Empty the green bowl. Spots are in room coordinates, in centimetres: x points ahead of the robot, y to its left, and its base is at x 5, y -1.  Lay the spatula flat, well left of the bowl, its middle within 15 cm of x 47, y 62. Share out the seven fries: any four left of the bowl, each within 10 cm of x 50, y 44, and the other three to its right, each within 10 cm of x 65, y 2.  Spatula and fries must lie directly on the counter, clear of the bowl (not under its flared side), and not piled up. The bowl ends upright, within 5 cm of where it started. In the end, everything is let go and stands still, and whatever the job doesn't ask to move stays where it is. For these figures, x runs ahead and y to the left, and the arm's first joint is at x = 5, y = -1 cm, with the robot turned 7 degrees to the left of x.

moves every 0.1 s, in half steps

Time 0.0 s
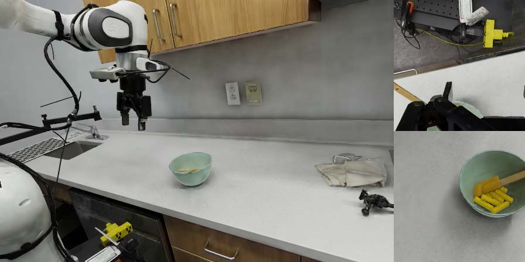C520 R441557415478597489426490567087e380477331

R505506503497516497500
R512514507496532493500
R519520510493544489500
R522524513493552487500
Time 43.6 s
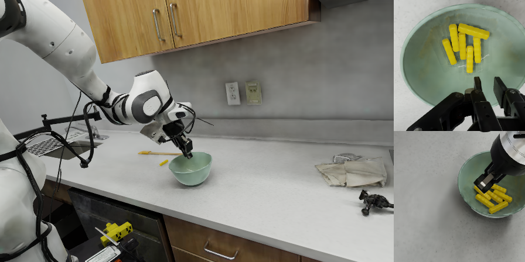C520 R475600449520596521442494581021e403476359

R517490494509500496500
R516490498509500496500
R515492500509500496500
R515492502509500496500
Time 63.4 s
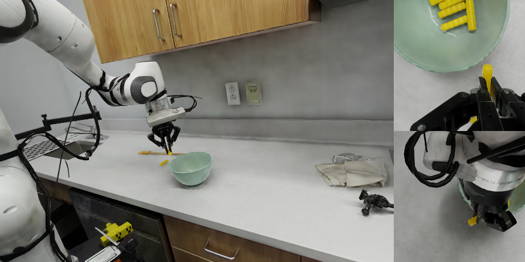C520 R454597459500600505407502464010e405477362

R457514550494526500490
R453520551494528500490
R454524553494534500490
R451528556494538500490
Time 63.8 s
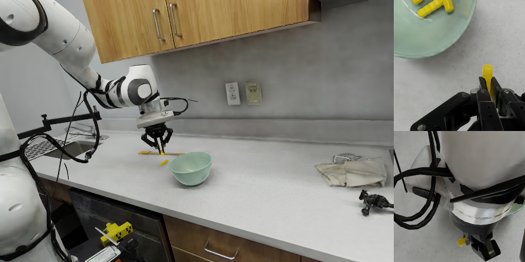C520 R445599466500600504402501478010e407478365

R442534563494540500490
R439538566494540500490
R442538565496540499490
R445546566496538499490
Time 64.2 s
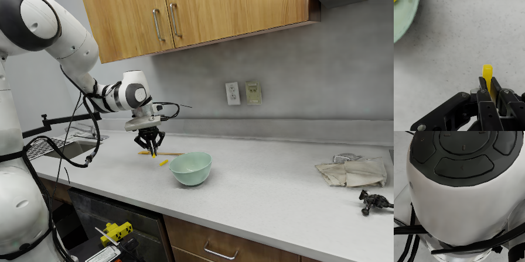C520 R436603472499600502400499494010e409480370

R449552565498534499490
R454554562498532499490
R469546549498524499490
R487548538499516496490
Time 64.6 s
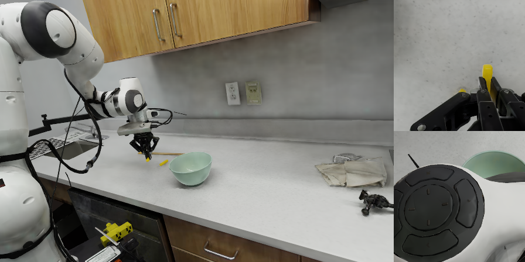C520 R427610479498600501400498509010e413483377

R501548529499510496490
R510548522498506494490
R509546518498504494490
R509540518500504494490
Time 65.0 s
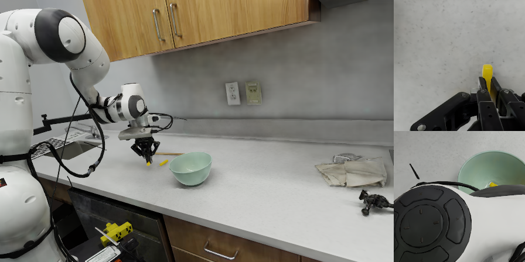C520 R426615480498600500401498511010e415486380

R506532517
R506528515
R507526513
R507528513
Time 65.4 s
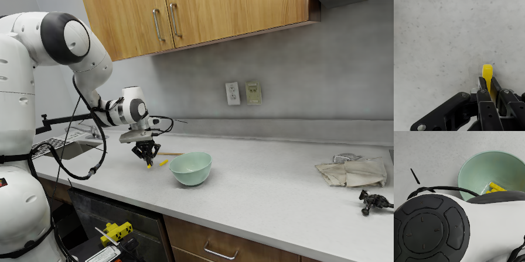C520 R426618481498600501401498512010e416487382

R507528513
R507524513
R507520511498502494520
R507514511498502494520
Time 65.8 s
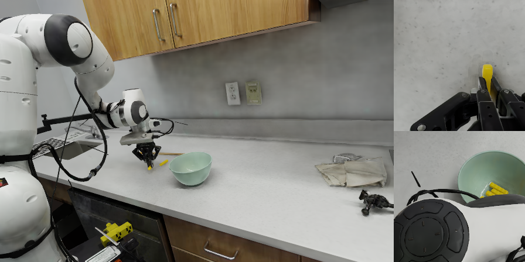C520 R426620481498600501401497512014e417488383

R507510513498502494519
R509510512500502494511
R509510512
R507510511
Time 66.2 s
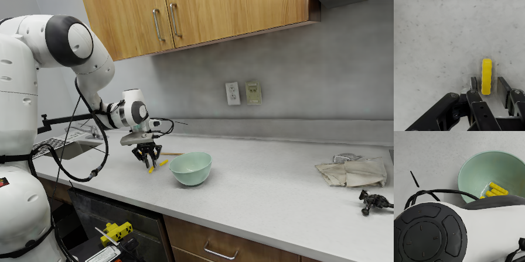C520 R427621481499600501401499512030e417488384

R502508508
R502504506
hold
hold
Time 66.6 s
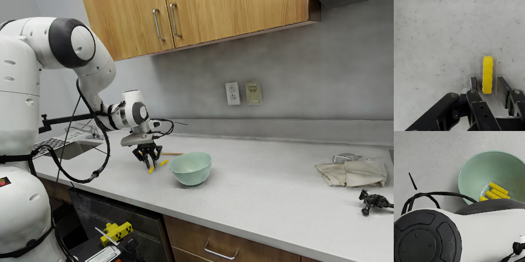C520 R427622482500600501401500512030e417489385

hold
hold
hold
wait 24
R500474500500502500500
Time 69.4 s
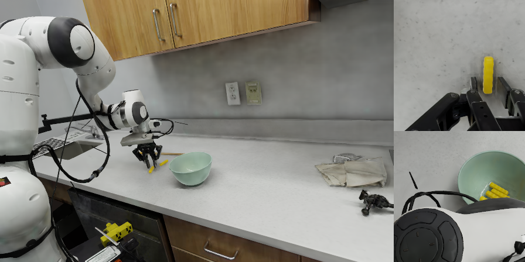C520 R427621482500600501401500513030e417488384

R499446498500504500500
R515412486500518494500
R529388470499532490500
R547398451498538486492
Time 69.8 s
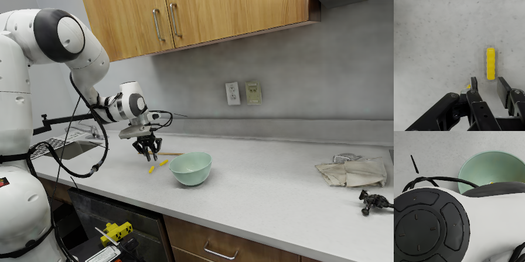C520 R431611482504600502402504520029e414485379

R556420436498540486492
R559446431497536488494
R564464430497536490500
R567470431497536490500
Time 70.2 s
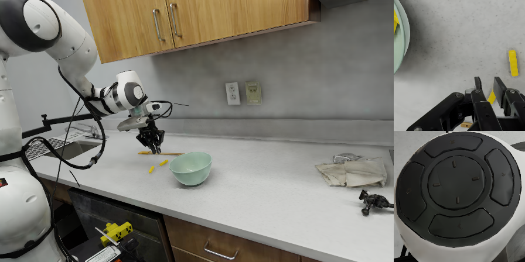C520 R440602474512599502407510535021e408480371

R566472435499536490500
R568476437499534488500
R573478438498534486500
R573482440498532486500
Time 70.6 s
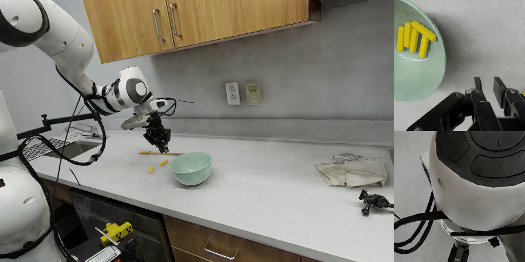C520 R449599466516599500413514548021e406478366

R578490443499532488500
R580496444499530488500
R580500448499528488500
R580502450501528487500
